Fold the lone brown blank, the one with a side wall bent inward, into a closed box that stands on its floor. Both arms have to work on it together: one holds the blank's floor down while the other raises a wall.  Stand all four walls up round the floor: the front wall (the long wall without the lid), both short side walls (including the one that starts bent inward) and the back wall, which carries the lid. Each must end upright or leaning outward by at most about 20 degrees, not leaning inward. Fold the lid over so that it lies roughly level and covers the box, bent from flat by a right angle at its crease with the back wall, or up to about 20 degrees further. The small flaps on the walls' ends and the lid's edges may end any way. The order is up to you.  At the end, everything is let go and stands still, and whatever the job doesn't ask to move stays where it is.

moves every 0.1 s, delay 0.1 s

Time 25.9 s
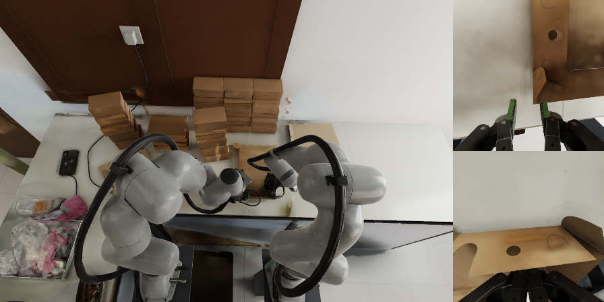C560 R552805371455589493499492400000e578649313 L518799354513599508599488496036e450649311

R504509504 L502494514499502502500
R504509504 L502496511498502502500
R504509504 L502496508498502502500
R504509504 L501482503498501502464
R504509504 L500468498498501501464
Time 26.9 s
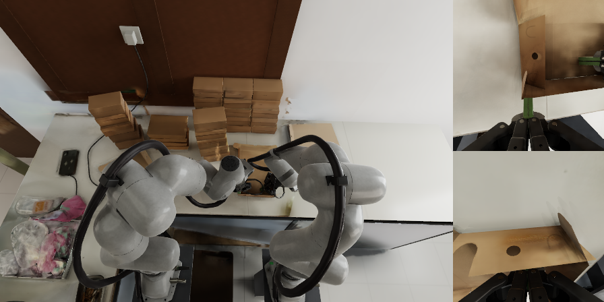C560 R552805371455589493499492400000e578649313 L522788362517598508599484496000e448646304

R504509504 L537501522493503490500
R504509504 L542506524491503489500
R504509504 L546510527491502487500
R504509504 L543510524492502488500
R504509504 L537523518493502490500
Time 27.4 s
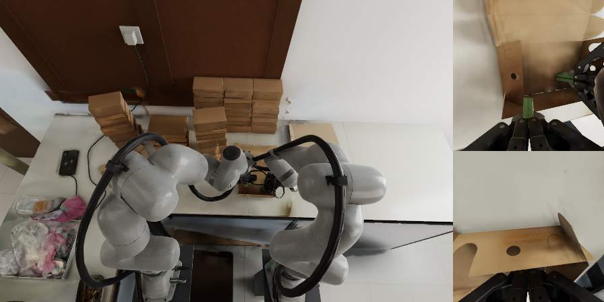C560 R552805371455589493499492400000e578649313 L531787371526597504597474495000e448649313

R504509504 L529534512494502493500
R504509504 L523544508495502496500
R504509504 L520550505497503497500
R504509504 L515540504498503498500
R504509504 L510527504498502499500
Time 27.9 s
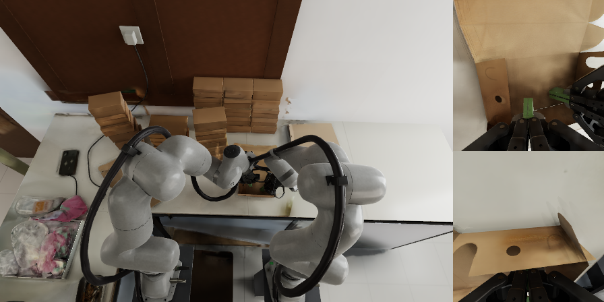C560 R552805371455589493499492400000e578649313 L538797374532595500595468497000e450657327

R504509504 L503515505
R504509504 L498507507
R504509504 L494502506
R504509504 L490500506
R504509504 L488496504
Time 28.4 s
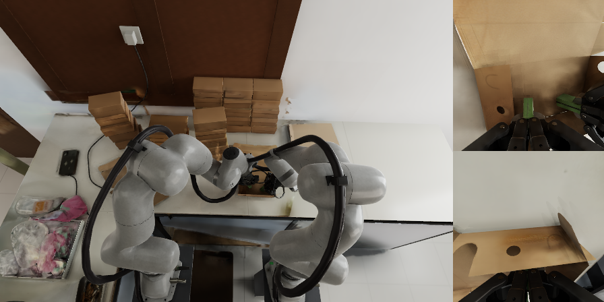C560 R552805371455589493499492400000e578649313 L537802375532595499595468498000e451660331

R504509504 L488492501500503499500
R504510503 L486489499
R504509504 L484486498
R505509503 L482486497
R504509504 L481486496
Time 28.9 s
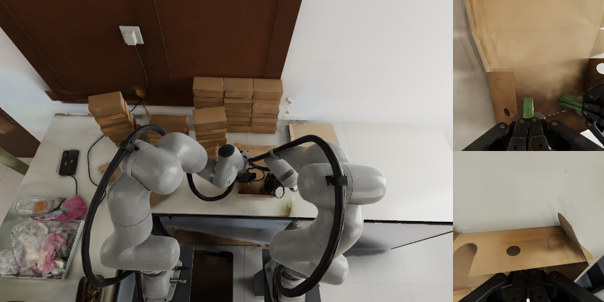C560 R552805371455589493499492400000e578649313 L533799377534594500594466497000e446659330

R504509503 L479489494
R504509503 L478492494498502502500
R504509503 L480495494498502502500
R505509503 L482498494498502502500
R504509503 L486497494498502501500
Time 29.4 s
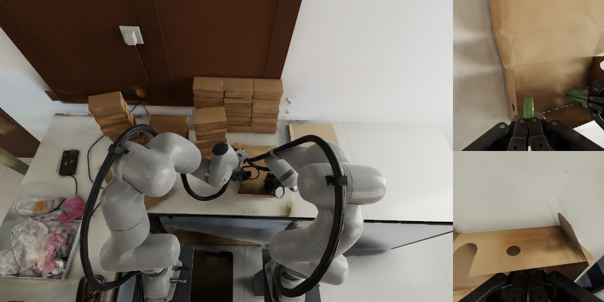C560 R552805371455589493499492400000e578649313 L527796377534594500594466497000e442656327

R504509503 L490496493498502501500
R504509503 L489480494498502501500
R504509503 L488464494498502501500
R504509503 L489467495
R504509503 L489476495500503502500
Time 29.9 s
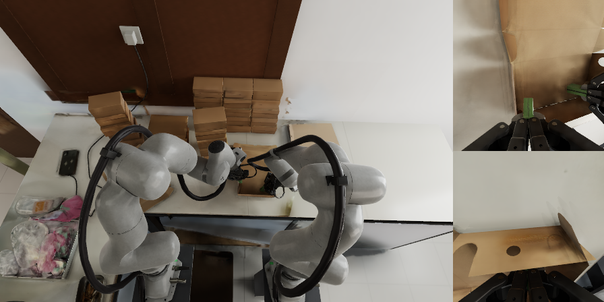C560 R552805371455589493499492400000e578649313 L524791377535594499594465497000e439653324

R504509503 L492489493499503502500
R504509503 L496496492498502501500
R504509503 L498499493498502500500
R504509503 L499499494498502500500
R504509503 L500499496
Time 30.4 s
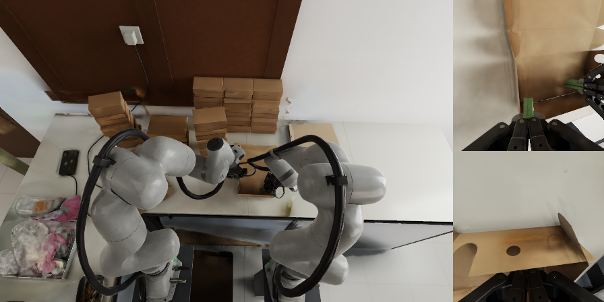C560 R552805371455589493499492400000e578649313 L522787377533594500594467496000e439650318

R504509503 L500498498
R504509503 L501498500
R504509503
R504509503
R504509503
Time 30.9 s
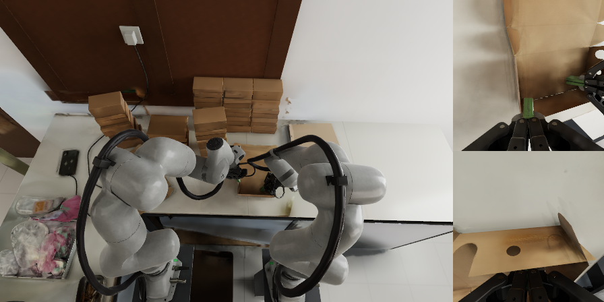C560 R552805371455589493499492400000e578649313 L521787376533594499594467495000e439649317

R504509503
R504509503
R504509503
R504509503
R505509503
R504509503
R504509503 L502501511505499504540
R504510503 L502503521510498508540
R504509503 L502503528514497511540
R504509503 L503502531516497512532
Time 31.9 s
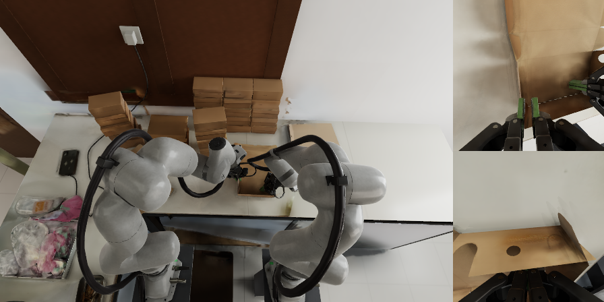C560 R552805371455589493499492400000e578649313 L521787379528596503596472493018e442650317

R504509503 L503501530517496511523
R504509503 L503501530516496511513
R504509503 L503503530516496510500
R504510503 L503504531516496511500
R504509503 L503511534517496512500
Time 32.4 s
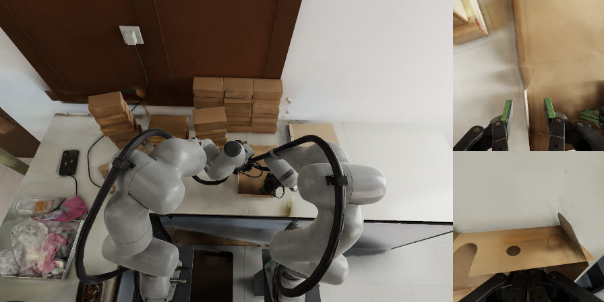C560 R552805371455589493499492400000e578649313 L521787390512597523599489492046e450651316

R504509503 L504518538517496513500
R504509503 L505529536513497509500
R504509503 L506535531508498506500
R504510503 L504538525504499503500
R504509503 L502533518
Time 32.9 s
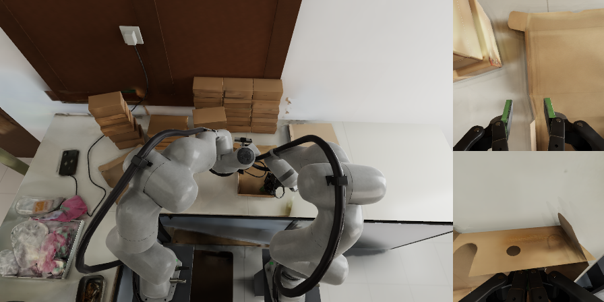C560 R552805371455589493499492400000e578649313 L522790401499592540600504494046e458655318

R504509503 L502529514
R504509503 L504525510
R504510503 L505523508
R504509503 L505522506
R504509503 L505522505
